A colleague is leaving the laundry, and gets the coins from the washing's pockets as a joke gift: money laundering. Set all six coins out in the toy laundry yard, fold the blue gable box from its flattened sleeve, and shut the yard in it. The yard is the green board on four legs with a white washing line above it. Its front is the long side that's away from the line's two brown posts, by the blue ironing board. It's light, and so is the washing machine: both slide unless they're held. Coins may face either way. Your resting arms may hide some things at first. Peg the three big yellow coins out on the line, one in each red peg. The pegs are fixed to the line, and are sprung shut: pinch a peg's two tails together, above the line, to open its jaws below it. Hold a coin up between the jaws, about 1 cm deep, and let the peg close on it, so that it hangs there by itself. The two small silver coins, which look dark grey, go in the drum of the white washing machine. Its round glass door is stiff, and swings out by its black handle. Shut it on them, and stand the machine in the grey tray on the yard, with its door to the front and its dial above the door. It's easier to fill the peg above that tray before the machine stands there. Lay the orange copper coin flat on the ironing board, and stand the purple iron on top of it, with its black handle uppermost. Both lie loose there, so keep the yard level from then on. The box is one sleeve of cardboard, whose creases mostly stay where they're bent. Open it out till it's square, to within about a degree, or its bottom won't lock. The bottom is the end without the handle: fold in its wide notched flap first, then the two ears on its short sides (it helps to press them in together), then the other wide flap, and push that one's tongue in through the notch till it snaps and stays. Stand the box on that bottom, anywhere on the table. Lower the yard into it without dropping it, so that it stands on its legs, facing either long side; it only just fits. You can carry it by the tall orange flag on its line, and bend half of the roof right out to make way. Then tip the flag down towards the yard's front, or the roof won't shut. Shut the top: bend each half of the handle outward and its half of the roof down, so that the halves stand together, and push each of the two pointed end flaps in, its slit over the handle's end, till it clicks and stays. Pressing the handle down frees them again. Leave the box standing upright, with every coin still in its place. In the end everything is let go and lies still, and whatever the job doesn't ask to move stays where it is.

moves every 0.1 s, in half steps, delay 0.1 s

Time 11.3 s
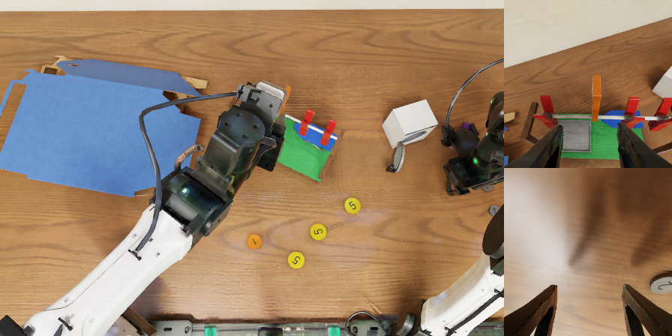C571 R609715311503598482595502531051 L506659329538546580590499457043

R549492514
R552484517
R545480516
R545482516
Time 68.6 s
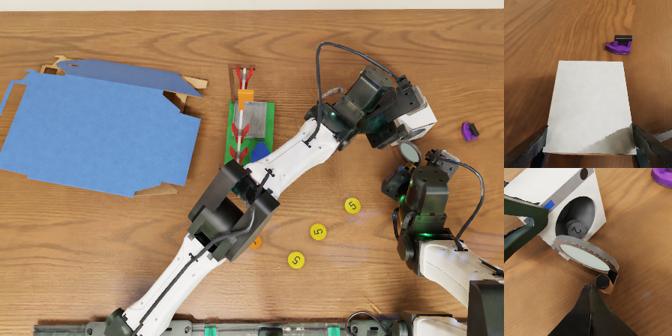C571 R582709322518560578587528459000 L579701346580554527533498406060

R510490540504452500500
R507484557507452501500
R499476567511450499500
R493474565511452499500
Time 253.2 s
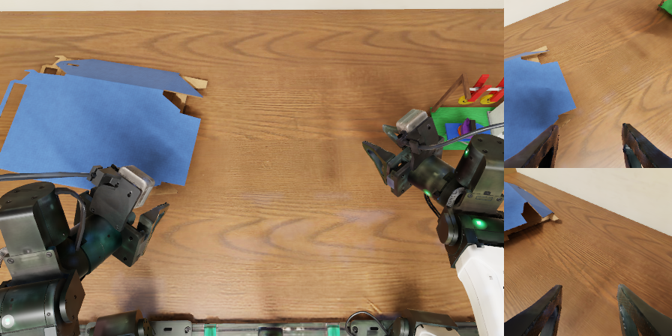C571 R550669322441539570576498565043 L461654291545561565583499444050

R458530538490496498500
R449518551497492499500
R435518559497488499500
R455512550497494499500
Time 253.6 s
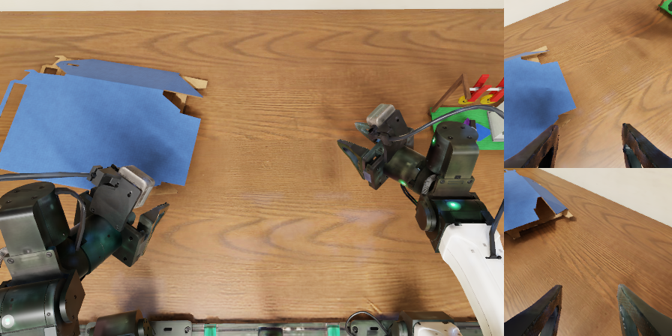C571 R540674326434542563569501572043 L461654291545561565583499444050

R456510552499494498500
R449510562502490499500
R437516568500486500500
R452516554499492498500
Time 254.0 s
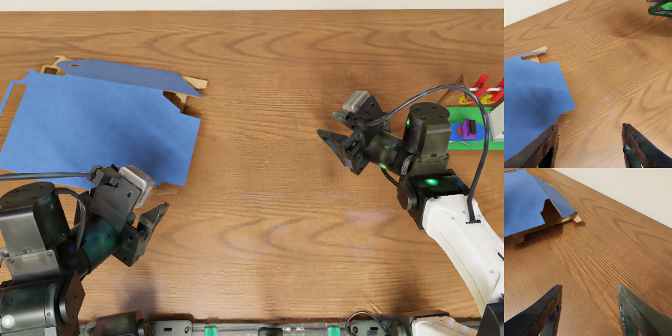C571 R531677332429542557563501577043 L461654291545561565583499444050

R449512551500488500500
R442510559502486499500
R430518567503482501500
R445516548502486499500
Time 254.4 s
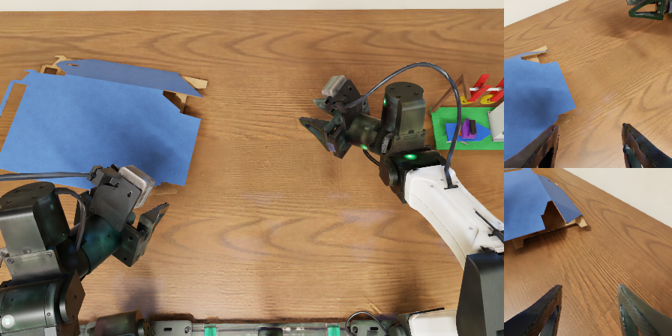C571 R523680340425542551557502582043 L461654291545561565583499444050

R444518546502484499500
R436516552504480500500
R424524560502478499500
R442528541499482498500
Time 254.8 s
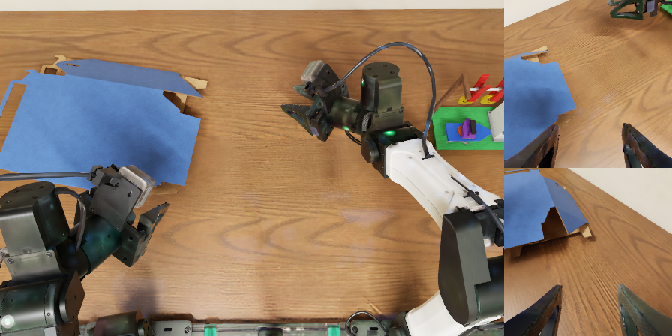C571 R515681348421541545550502587043 L461654291545561565583499444050

R442526541500482500500
R436524548502480499500
R425532556502478499500
R441532539500482500500
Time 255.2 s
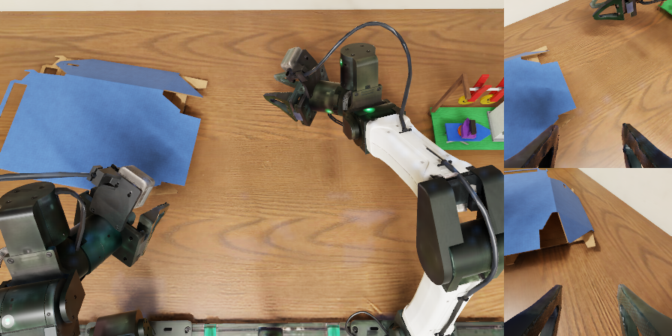C571 R506684355416540537541502591043 L461654291545561565583499444050

R441534539500482500500
R435534544500480500500
R423538552502478499500
R442536532499484498500
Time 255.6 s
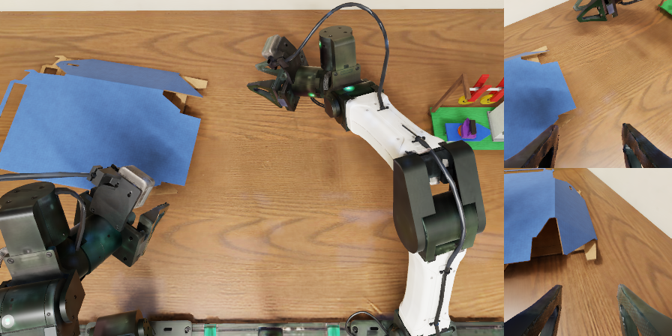C571 R497687362413540529533502594043 L461654291545561565583499444050

R444546527502486499500
R439552531502486499500
R439560529499488498500
R442576518496490497500
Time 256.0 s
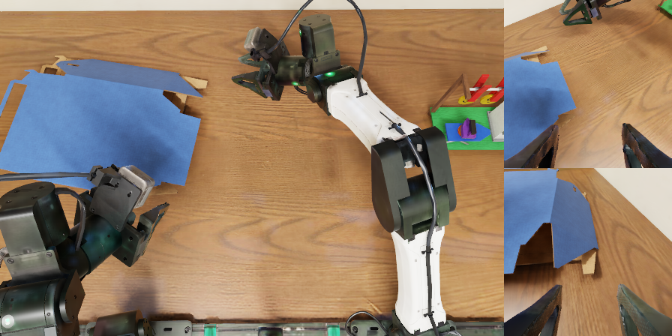C571 R489691368411539524526501597043 L461654291545561565583499444050

R449574513497494499500
R454570511
R465554510
R469548508
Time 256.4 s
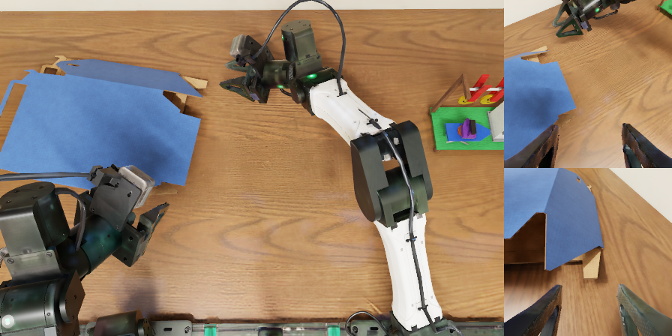C571 R483699369410539520522501598043 L461654291545561565583499444050

R472544511
R472546511
R474550510
R476548509496502495500
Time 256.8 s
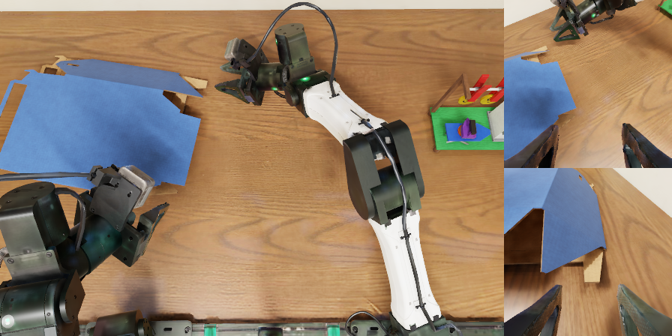C571 R480702370410538519521500598043 L461654291545561565583499444050

R478544510
R479544512498504496500
R480548509496504495500
R482548509496506495500
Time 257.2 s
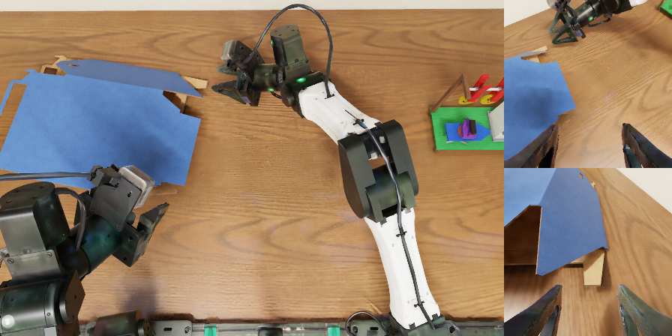C571 R478704370409538518520500598043 L461654291545561565583499444050

R485542510496506497500
R488536508496506497500
R490536507496506495500
R490538507496504495500
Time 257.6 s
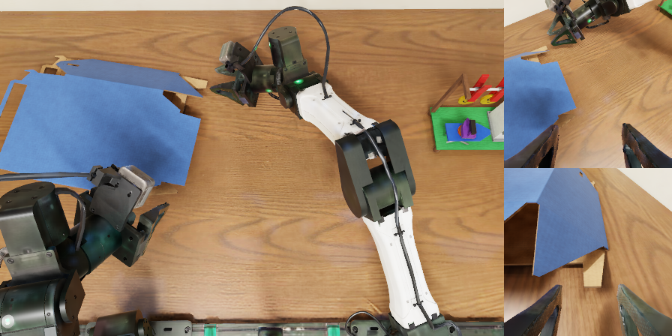C571 R477705370409538518520500598043 L461654291545561565583499444050

R490538507496504495500
R490538507496504495500
R490536507496504495500
R490536507496504495500
R492532502496504495500
R493524503496504497500
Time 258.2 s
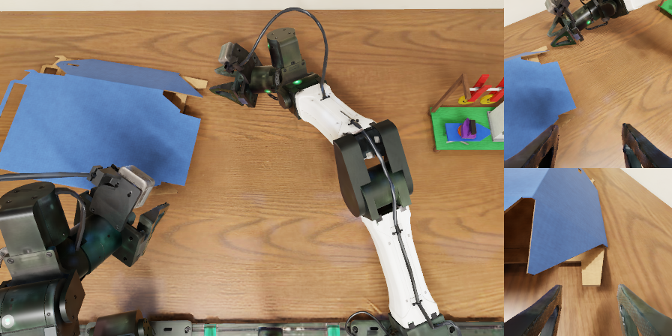C571 R477707371410538519520500598043 L461654291545561565583499444050

R495522503496504497500
R495522503496504497500
R495522503496504497500
R495522503496504497500
R495522503496504497500
R495520503
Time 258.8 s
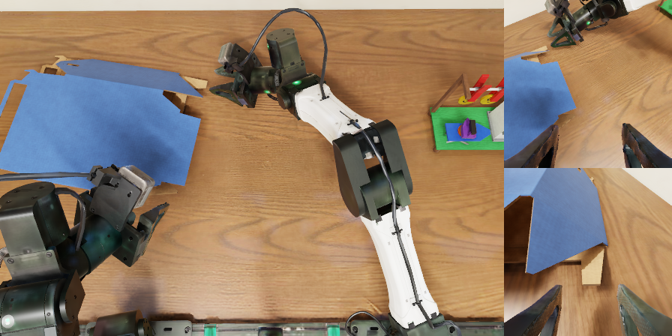C571 R477708371410539519521501598043 L461654291545561565583499444050

R496514502
R497502504
R498494505
R498494505
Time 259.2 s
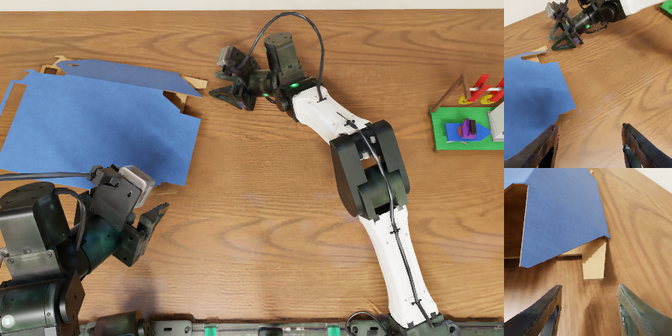C571 R476710371411541519522502598043 L461654291545561565583499444050

R497494504
R499494503
R499496503
R499496503
R499496503
R486506507503500505500
R474512510503500507500
R472520507501500506500
R475522503
R478514506499500503500
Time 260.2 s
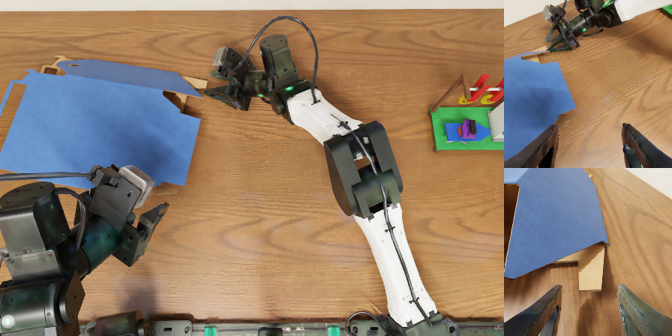C571 R473713372409537520522501598043 L461654291545561565583499444050

R482504509
R486502509502500504500
R486502507
R486506507
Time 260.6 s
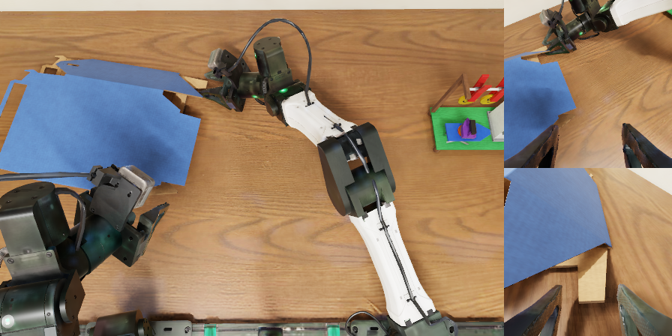C571 R470714373409536520522501598043 L461654291545561565583499444050

R485508505
R484506503
R490504502
R495502503
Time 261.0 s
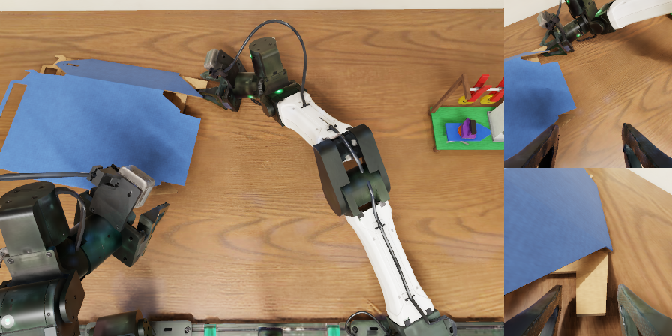C571 R468715373408535520521501598043 L461654291545561565583499444050

hold
hold
hold
hold
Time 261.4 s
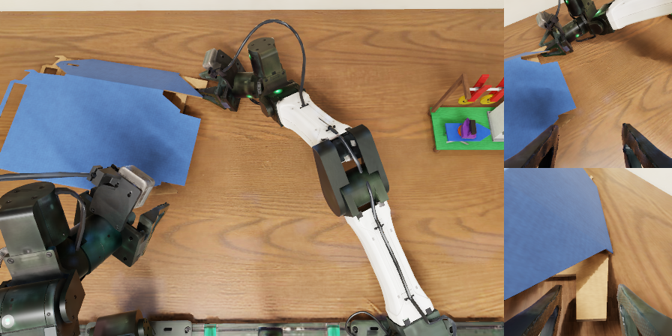C571 R467715373408535520521501598043 L461654291545561565583499444050

hold
hold
hold
hold
